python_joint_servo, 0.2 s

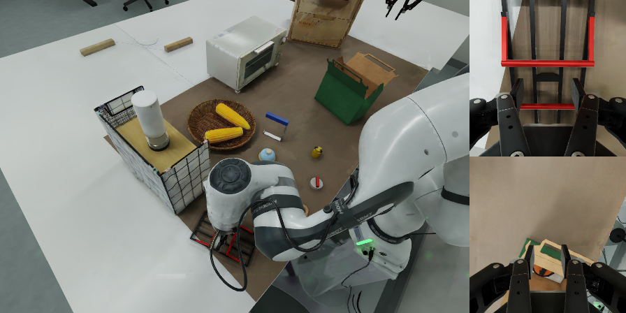R joints -14 -19 25 -108 8 91 89, 432 -224 343, 0 0 -100, -98 -22 0, 34. L joints 50 10 -3 -122 -1 131 30, 364 806 47, 0 0 -100, 33 -94 0, 56. Camera 241 956 716, 35 -45 -82, -73 -68 6
right.servo_j([-0.240, -0.325, 0.443, -1.892, 0.138, 1.583, 1.549])
right.gripper.move(0.034)
left.servo_j([0.868, 0.171, -0.048, -2.131, -0.010, 2.286, 0.525])
left.gripper.move(0.056)

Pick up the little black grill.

left.servo_j([0.867, 0.195, -0.048, -2.142, -0.009, 2.318, 0.524])
